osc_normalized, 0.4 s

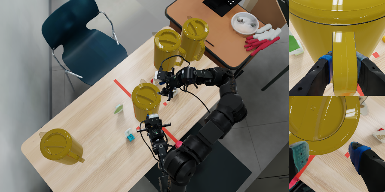R 304 -72 312, 44 37 -82, 59 -81 -5, 45. L 262 33 218, 77 -48 -41, -54 -84 -3, 14. Camera 24 312 1415, 26 -26 -93, -71 -71 0

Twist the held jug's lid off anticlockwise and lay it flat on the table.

[0.053, 0.162, -0.009, -0.059, 0.066, -0.015, 0.03, 0.004, 0.000, -0.012, 0.000, 0.000, 0.000, 1.00]
